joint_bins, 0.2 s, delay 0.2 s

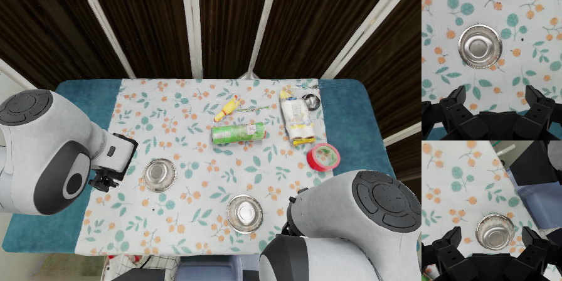R joints -1 -37 12 -169 9 129 76, 287 -205 190, -5 -2 -100, -88 47 4, 85. L joints -3 -16 3 -154 2 138 56, 400 254 184, 0 0 -100, -98 20 0, 85. Camera 267 -7 743, 39 2 -92, 6 -100 0

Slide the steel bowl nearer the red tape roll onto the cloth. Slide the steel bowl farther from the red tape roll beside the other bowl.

129 141 137 124 134 141 148 255 127 147 129 133 124 142 139 255
